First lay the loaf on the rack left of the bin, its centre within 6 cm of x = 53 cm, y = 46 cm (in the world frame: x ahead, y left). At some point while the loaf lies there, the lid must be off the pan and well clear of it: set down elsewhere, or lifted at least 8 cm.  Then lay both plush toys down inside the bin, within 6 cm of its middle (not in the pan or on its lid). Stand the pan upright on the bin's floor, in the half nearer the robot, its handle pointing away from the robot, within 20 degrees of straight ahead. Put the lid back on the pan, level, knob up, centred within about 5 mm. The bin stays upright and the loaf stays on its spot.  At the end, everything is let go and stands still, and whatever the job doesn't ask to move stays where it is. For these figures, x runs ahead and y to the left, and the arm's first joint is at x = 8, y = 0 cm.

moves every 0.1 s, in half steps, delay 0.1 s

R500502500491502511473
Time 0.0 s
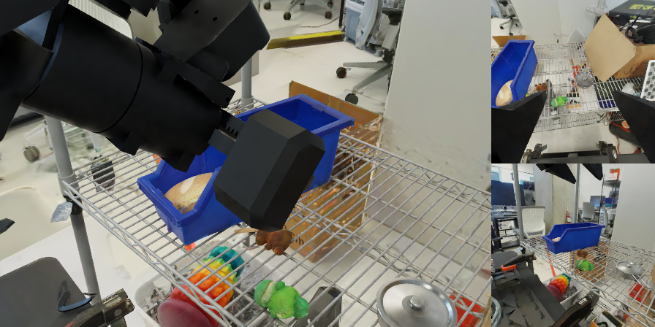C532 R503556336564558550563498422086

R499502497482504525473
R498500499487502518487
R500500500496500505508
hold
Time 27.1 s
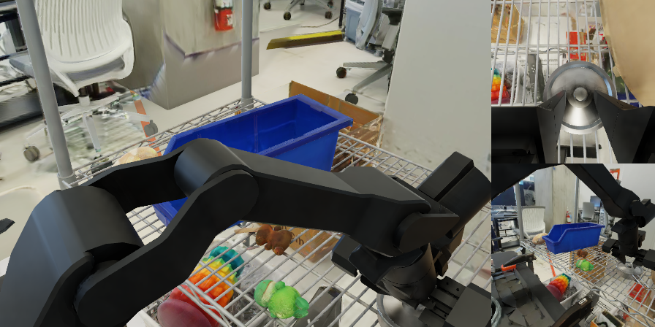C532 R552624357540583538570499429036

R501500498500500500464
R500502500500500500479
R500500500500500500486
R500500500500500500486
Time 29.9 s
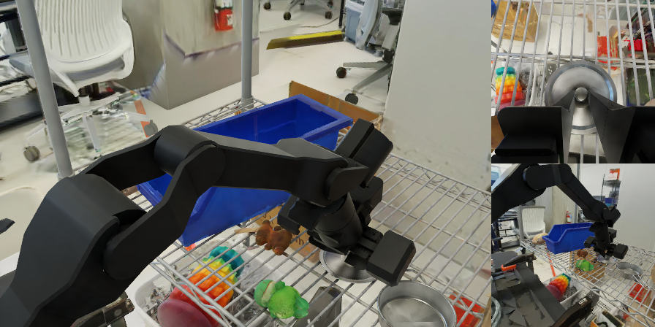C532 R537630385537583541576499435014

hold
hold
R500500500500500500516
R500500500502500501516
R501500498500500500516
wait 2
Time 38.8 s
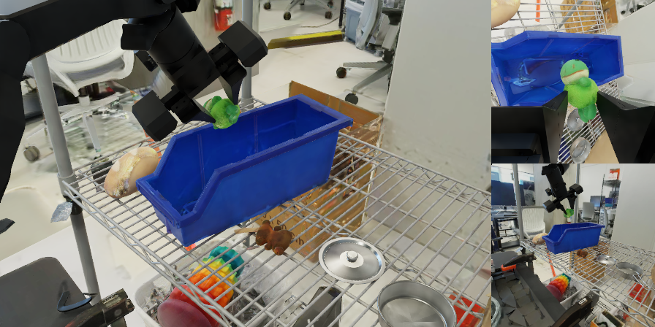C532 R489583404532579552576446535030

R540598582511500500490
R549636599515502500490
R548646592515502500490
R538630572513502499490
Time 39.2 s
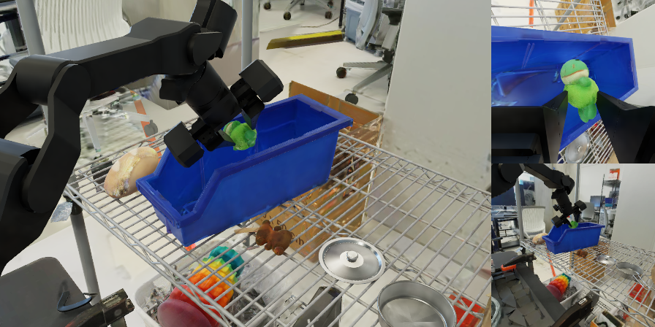C532 R497604420532575558576443531030

R525586542509500500490
R510536516
R503506503
hold
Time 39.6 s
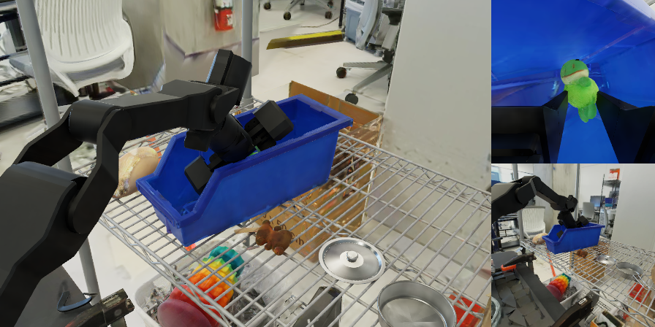C532 R501619427533572561577442528030

hold
hold
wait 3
R500502500500500500526
R501502498500502500526
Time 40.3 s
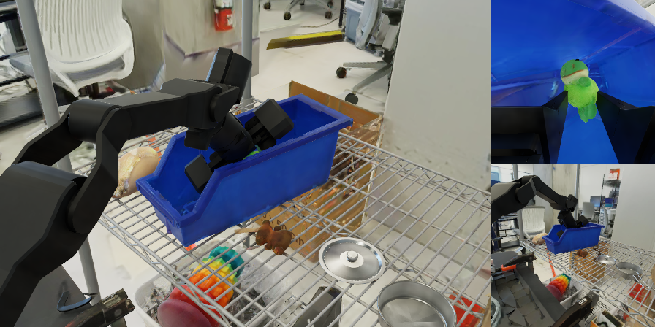C532 R501619427533572561577442527030

R500500500500500500524
hold
hold
hold
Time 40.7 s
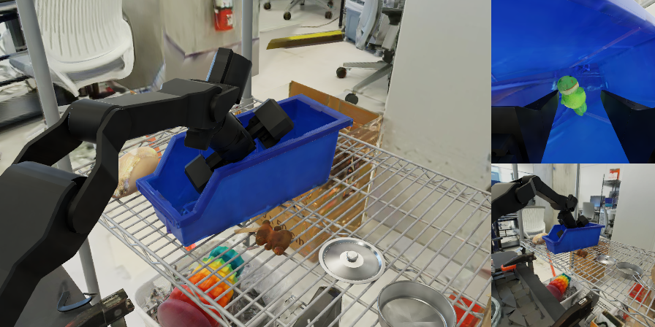C532 R501619427533572561577442527054

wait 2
R494482495
R487468490
R479438477501500503500
R477416468
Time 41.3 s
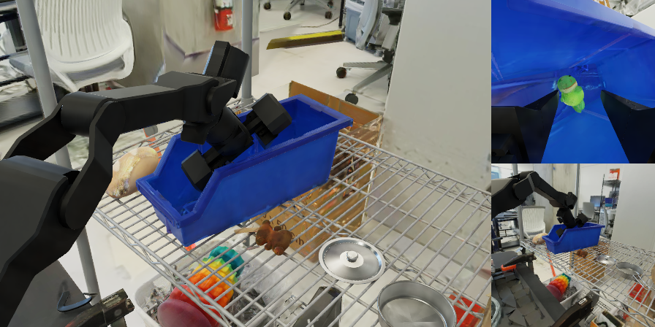C532 R499614425532572561577442528054

R481408459500500504500
R485410456
R493412448502500505522
R495414447504500506522
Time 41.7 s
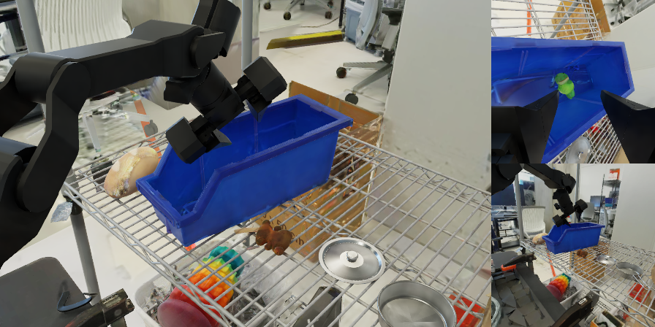C532 R496596418531572562578444527060

R504418443503500508510
R511420437500500509500
R518424436502500510500
R522426431503500508500
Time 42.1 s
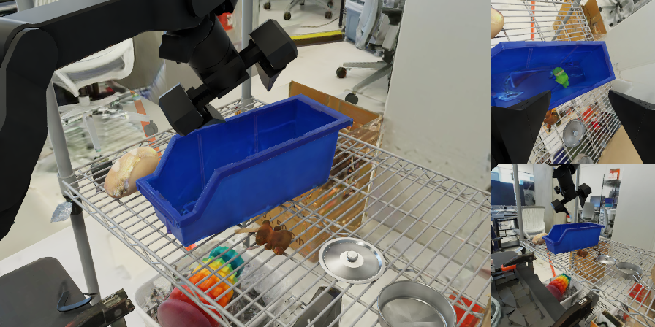C532 R497579406527573563581448526074

R515458458
R504484486
R497500503
hold
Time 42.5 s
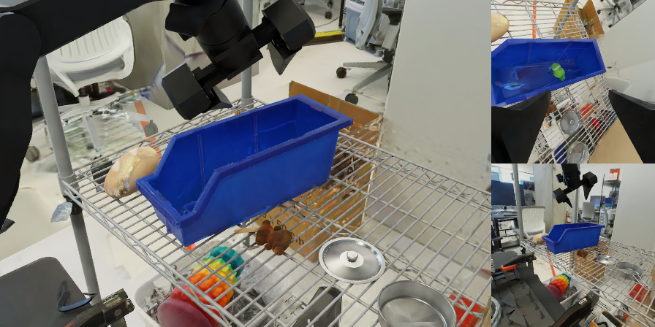C532 R500571400525573564583450525074

hold
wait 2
R509530500496500509500
R528604495486500526500
R547688479476502548500
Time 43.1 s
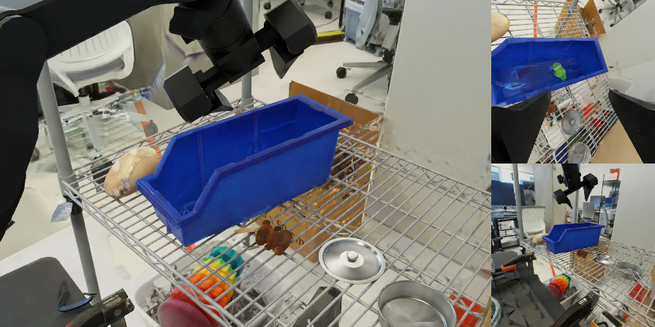C532 R501575399522575563585453526074

R547734460472506562500
R535712448476508562500
R516638459485508544500
R504556482494504519500
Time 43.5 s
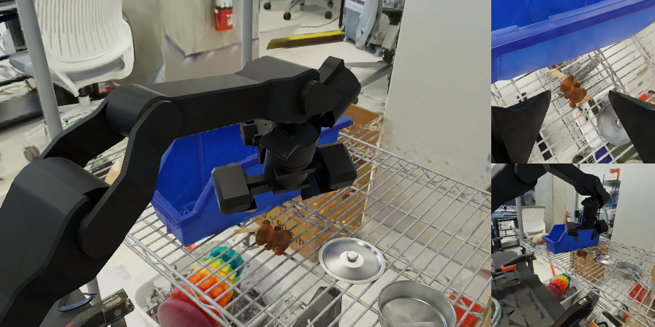C532 R508615390493587548596494526074

R496508498
hold
hold
hold
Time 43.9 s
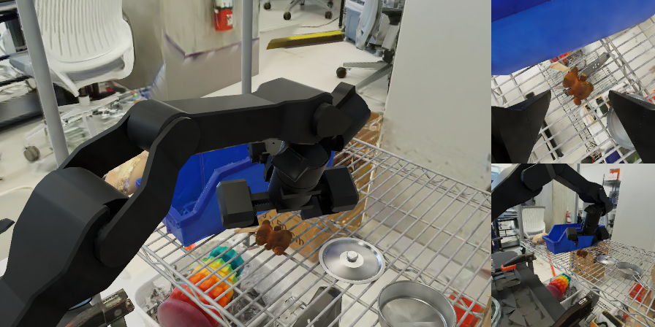C532 R508619389489587547597499525074

hold
R500526509
R497572525
R495588526
R493554515
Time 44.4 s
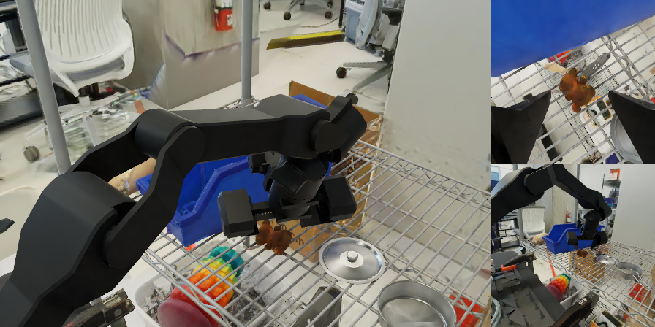C532 R507627392489587548597499525074

R498512504
hold
hold
hold
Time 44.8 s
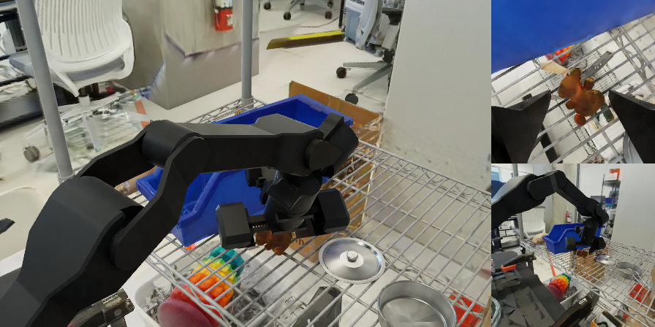C532 R507631393489587547597499525074

hold
R500502500500500500460
R503500499500500500460
R500502500500500500460
R500500500500500500460
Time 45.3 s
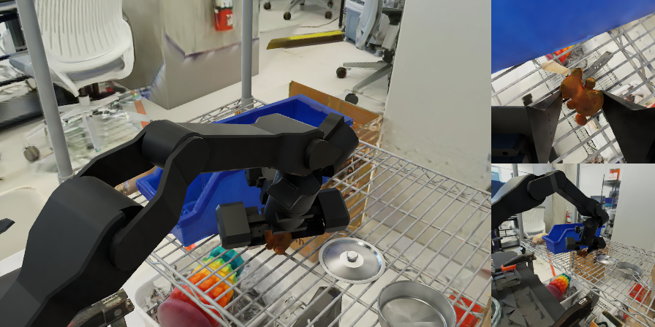C532 R507631393489587548597499525043

R500502500500500500460
R500500500500500500460
R500500500500500500460
R500482496502500496490
R500466491501500492490
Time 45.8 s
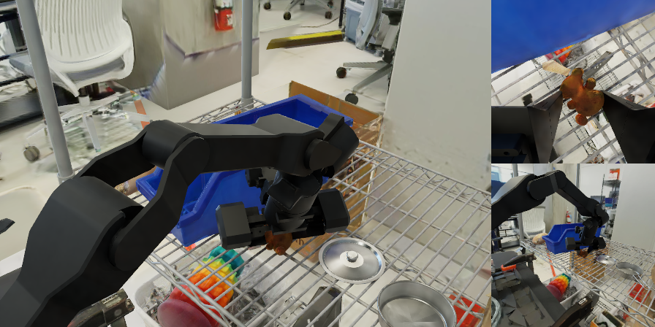C532 R507631392489587547597499525043

R500434489505500485490
R496412489507500479490
R489402495508500477490
R485404500508500477490
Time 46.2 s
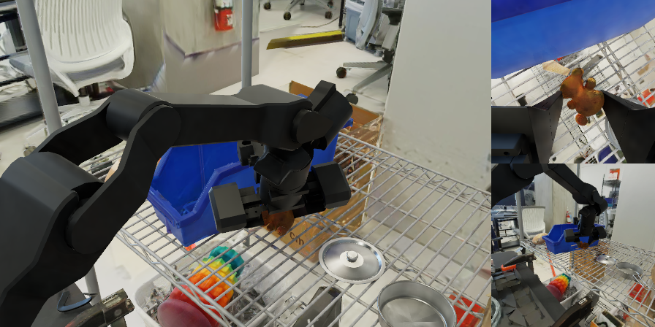C532 R507618391499586551596487524043

R478406510506500476490
R472408518506500476490
R465412528508502477490
R463414534508502477490
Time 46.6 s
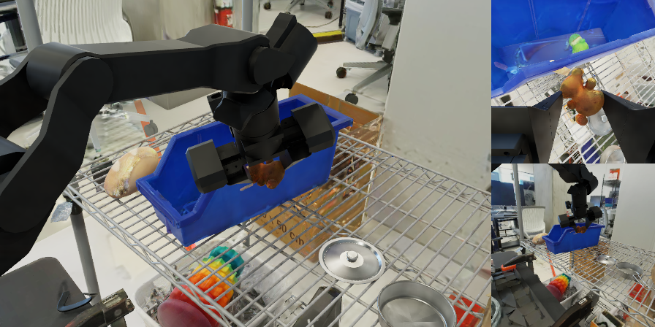C532 R503599394513583554592470524043

R458422540507502479490
R455424546507500479490
R451430550507500479490
R450434552506500481490
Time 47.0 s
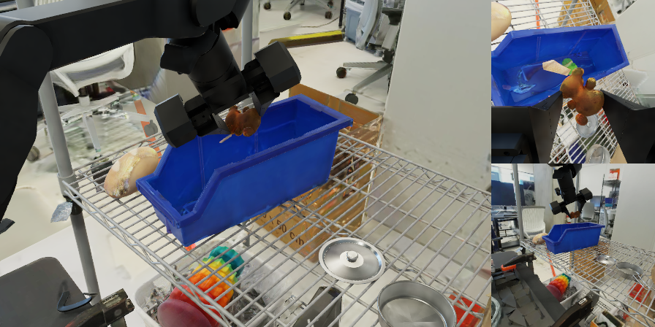C532 R495583403525577559587455522043

R470464532503500488490
R491490511
R504504500
hold
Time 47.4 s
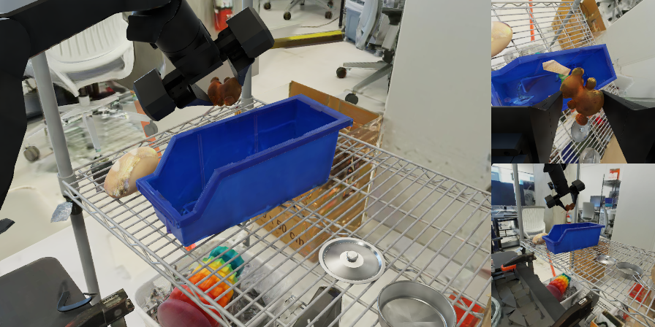C532 R490577409530574560583449521042

hold
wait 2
R503522512498498499490
R514584542494494499490
R525654566487488499490
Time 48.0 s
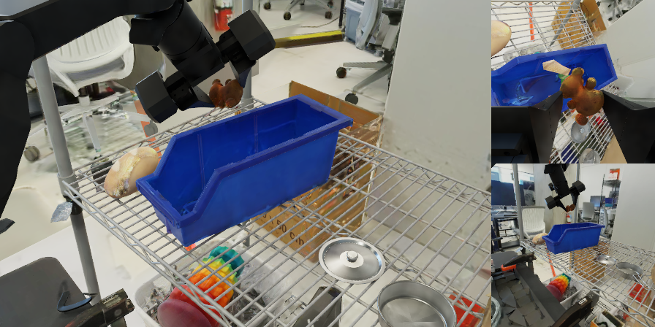C532 R490581410530574560583449522042

R527698571486484498490
R521692556486484498490
R514632533492488499490
R503556512496494498490
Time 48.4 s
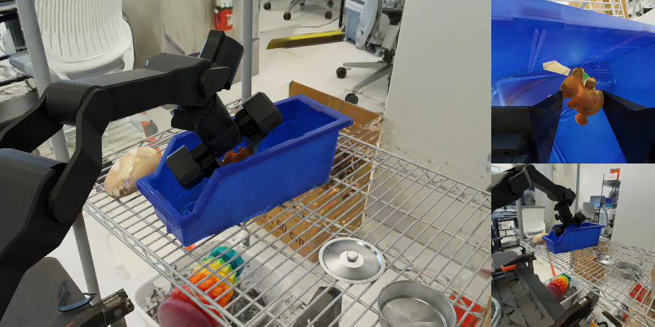C532 R494617421525580555580451535042

R501506503
hold
hold
hold
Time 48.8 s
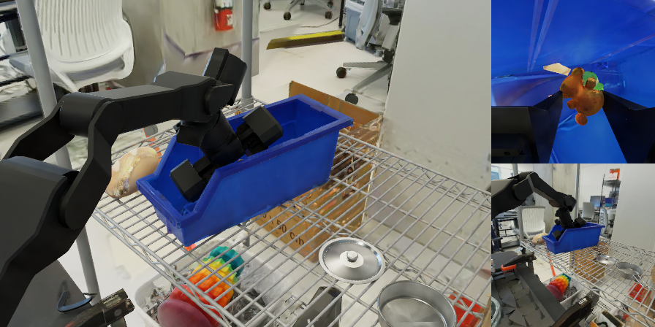C532 R495621422524580555579451537042

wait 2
R500500500500500500526
R500500500500500500526
R500500500500500500525
R500500500500500500505
hold
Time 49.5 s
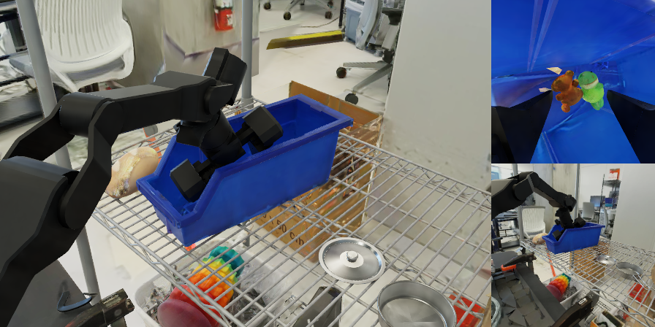C532 R495621422524580555579451537068

hold
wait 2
R493488497502506505500
R487474494503512508500
R477456487506520516500
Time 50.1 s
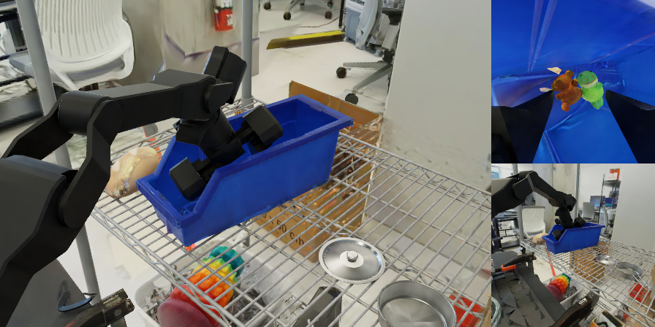C532 R494619421524580555581452535066

R473444483506524520500
R474444479507528523500
R479448479508528521500
R482456481508528521500
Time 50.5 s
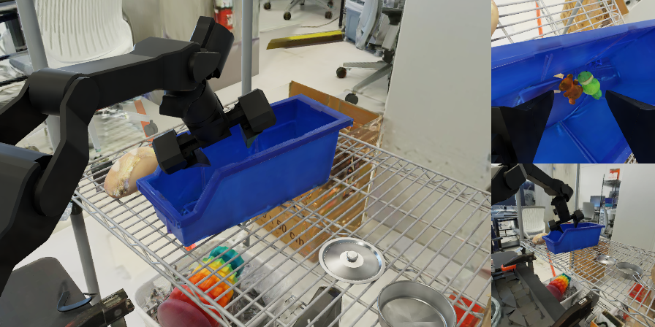C532 R489608419524580555591461517066

R488458479507530523500
R492460479507530523460
R495462478508530521460
R497466477508528521474
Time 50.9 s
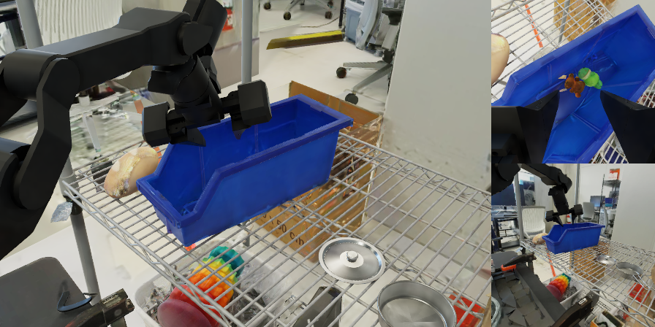C532 R486599416524581554597475495041

R497470477505528522500
R502472477505530522510
R504474477508530521500
R508476477508528521500
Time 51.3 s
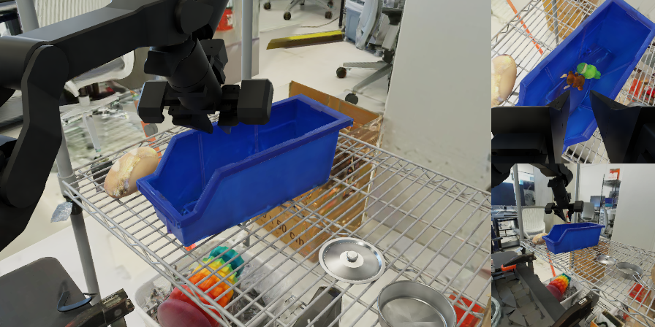C532 R486592412523582553596489474024

R509480476508528521500
R505488485505518513500
R501498494500506504500
hold
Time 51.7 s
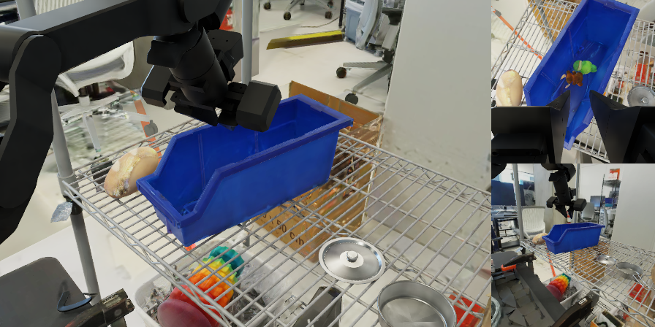C532 R488588408523582553591501459024

hold
hold
hold
R510506498499504502500
R532514484499516508500
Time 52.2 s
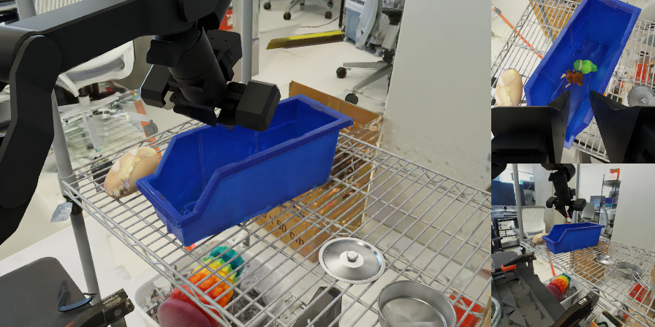C532 R488588408523582553591501459024

R561528466499530517500
R588542446497546525500
R607552428497558531500
R618558409498570534500
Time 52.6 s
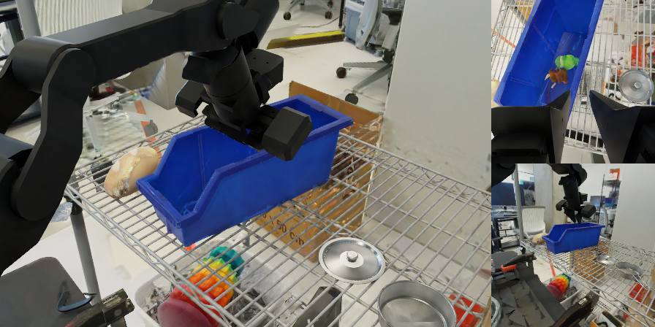C532 R502594401525585546578511438024

R623562393499578537500
R620566381498580539500
R613562373501582538500
R599562369501582536500
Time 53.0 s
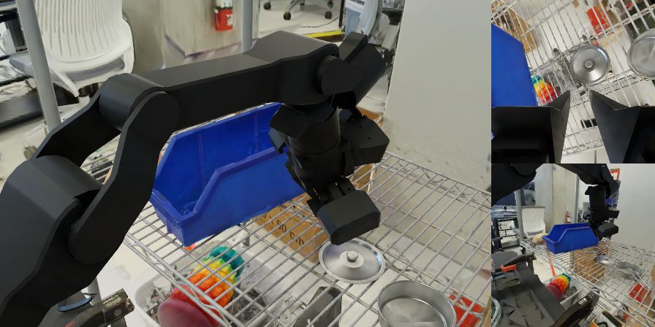C532 R527606379524592531530523407024

R584558373501578531500
R566548383500568529500
R549540402502556525500
R533528427502544519500
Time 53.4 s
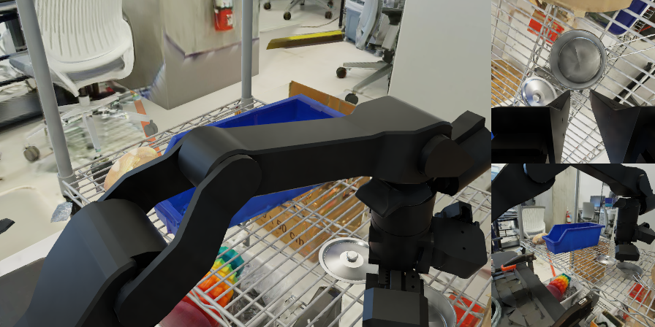C532 R544617354517596520474524406024

R519518458502526510500
R505508485500510504500
R499504497
hold
